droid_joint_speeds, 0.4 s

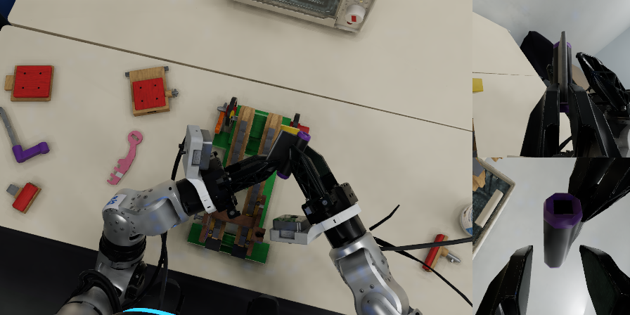R joints -47 -88 49 -36 -41 16 -12, 321 -88 231, 76 65 6, -41 41 82, 37. L joints -42 6 2 -27 -95 54 36, 300 -52 222, 57 -82 8, -59 -33 74, 7. Camera 143 -40 808, 25 6 -97, 23 -97 0

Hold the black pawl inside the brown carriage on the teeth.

[-0.01, -0.02, -0.01, 0.00, 0.03, -0.03, 0.00, 1.00, 0.00, 0.00, 0.00, 0.00, 0.01, 0.00, -0.01, 1.00]
